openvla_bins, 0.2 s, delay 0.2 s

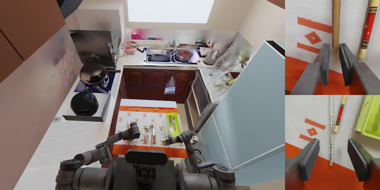R 240 430 1221, -11 38 92, 95 -23 21, 34. L -120 440 1273, -16 68 72, 97 -5 26, 12. Camera 1261, 0 -66 -75

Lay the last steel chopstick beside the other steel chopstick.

128 128 128 128 128 128 105 109 103 113 132 135 131 116
